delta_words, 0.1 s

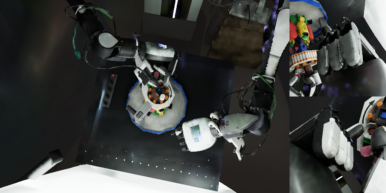R 53 990 309, 15 87 -47, -95 0 -32, 13, tips 20 92 71, 20 53 75, 16 74 8, 35 72 0, 52 73 -14. L 170 1031 163, -11 81 57, -88 18 -44, 89, tips 29 -127 71, 26 -12 75, 20 -72 11, 36 -69 -3, 50 -67 -14. Camera 1182, 0 97 25, 100 0 0

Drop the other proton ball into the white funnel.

R left 7 up 21 away 9 tipaway 0 open 7t500499500i500500500r500500500 L right 0 open 6t500501500i500499500m500500500
